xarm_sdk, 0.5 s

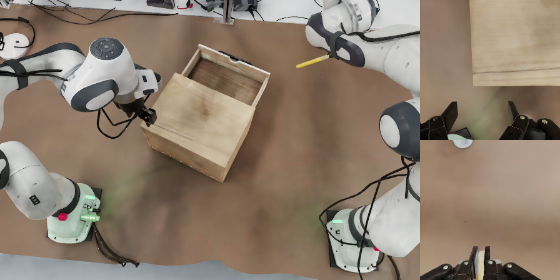R 600 -401 265, 5 -31 -95, -98 -18 0, 13. L 244 262 294, 1 0 -100, -37 -93 0, 70. Camera -174 1 1164, 39 3 -92, 9 -100 1
right.set_servo_cartesian([599.7, -400.9, 265.1, 179.8, -18.4, -79.8])
right.set_gripper_position(125)
left.set_servo_cartesian([244.2, 262.2, 293.6, -179.8, -0.3, -21.4])
left.set_gripper_position(679)

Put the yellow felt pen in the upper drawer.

right.set_servo_cartesian([519.0, -260.3, 273.2, 181.3, -5.1, -88.8])
right.set_gripper_position(0)
left.set_servo_cartesian([244.1, 262.2, 293.4, -179.8, -0.2, -21.5])
left.set_gripper_position(680)
